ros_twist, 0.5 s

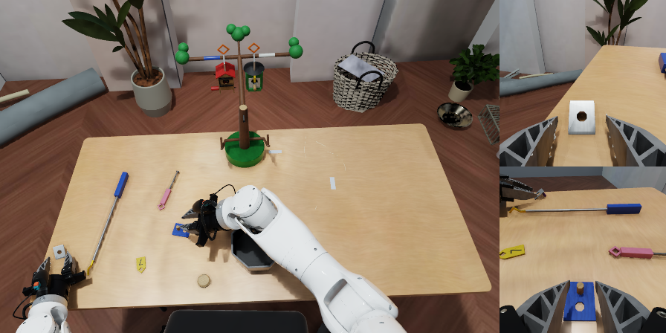R 457 180 57, 14 81 -57, 98 -18 0, 24. L 374 516 10, 90 28 -32, 30 -95 1, 45. Camera 5 -15 974, 57 1 -82, 1 -100 -1

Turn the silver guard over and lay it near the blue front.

right_twist: {linear: {x: 0.000, y: -0.001, z: 0.001}, angular: {x: 0.00, y: 0.00, z: 0.00}}
right_gripper: {position: 0.025}
left_twist: {linear: {x: 0.003, y: 0.000, z: 0.000}, angular: {x: 0.00, y: 0.00, z: 0.02}}
left_gripper: {position: 0.000}
